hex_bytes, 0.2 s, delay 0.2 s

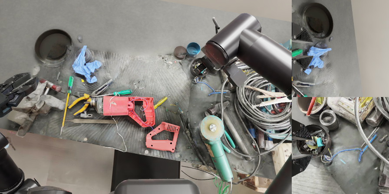R 240 791 288, 0 99 13, -77 8 -64, 31. L -400 645 193, 39 58 72, 89 -3 -46, 27. Camera 866, 0 98 19, 100 0 0

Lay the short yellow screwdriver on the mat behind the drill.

7D78757A77ED80861CB59800800800800800800BD9
